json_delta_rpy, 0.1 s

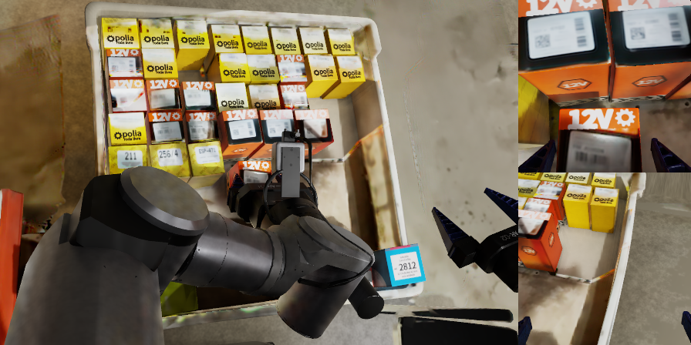R 248 -322 239, 79 21 -57, 27 -96 2, 103. L 320 -45 91, 66 0 -75, 1 -100 1, 69. Camera 139 210 845, 23 -31 -92, -7 -95 31

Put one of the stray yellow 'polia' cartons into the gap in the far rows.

{"left": {"position": {"x": 0.1, "y": -0.8, "z": 0.8}, "rotation": {"roll": 0.0, "pitch": 0.0, "yaw": -0.1}}}
